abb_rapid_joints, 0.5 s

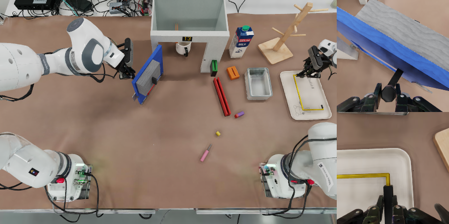R joints -90 55 66 -117 -49 126 -89, 517 -734 50, -1 22 -97, 100 6 1, 16. L joints -31 -5 -2 -139 -32 144 78, 419 205 210, 2 -38 -92, -100 -6 1, 23. Camera -89 21 1043, 35 1 -94, 0 -100 -1
T_ROB_R: MoveAbsJ [-89.6,55.0,65.6,-117.0,-49.2,125.8,-89.0], vmax, fine, tool0;
T_ROB_R: g_MoveTo 15.7;
T_ROB_L: MoveAbsJ [-30.6,-4.8,-2.4,-139.1,-32.1,144.4,78.5], vmax, fine, tool0;
T_ROB_L: g_MoveTo 23.0;

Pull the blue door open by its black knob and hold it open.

T_ROB_R: MoveAbsJ [-89.6,55.1,65.5,-116.9,-49.2,126.3,-89.3], vmax, fine, tool0;
T_ROB_R: g_MoveTo 0.2;
T_ROB_L: MoveAbsJ [-30.3,-4.8,-2.7,-139.1,-32.1,144.3,78.5], vmax, fine, tool0;
T_ROB_L: g_MoveTo 0.0;
